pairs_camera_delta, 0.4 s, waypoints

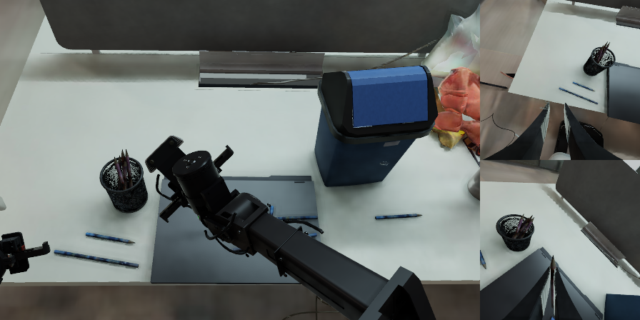R -103 17 800, -37 -34 86, 71 -70 3, 7. L -382 140 684, -15 -13 98, 98 -17 13, 24. Camera 856, 3 -57 -82

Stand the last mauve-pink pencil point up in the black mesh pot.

R: position x=-106 y=-46 z=-27 rotation rx=+5.5 ry=-20.2 rz=+23.0 grip=-7 | L: position x=+0 y=+0 z=+0 grip=+1
